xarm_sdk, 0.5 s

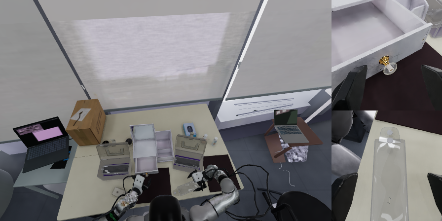R 200 -167 73, -20 70 -68, 96 28 0, 76. L 251 112 101, 79 -44 -43, -49 -87 -1, 58. Camera -46 6 1071, 65 -4 -76, -7 -100 0
right.set_servo_cartesian([200.0, -167.1, 72.8, 179.8, -46.8, 106.2])
right.set_gripper_position(804)
left.set_servo_cartesian([251.0, 111.8, 101.3, -179.1, -64.4, -30.0])
left.set_gripper_position(618)

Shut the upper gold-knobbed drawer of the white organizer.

right.set_servo_cartesian([200.1, -167.1, 72.7, 179.8, -46.8, 106.3])
right.set_gripper_position(809)
left.set_servo_cartesian([301.3, 118.9, 91.4, -180.3, -61.9, -22.1])
left.set_gripper_position(631)
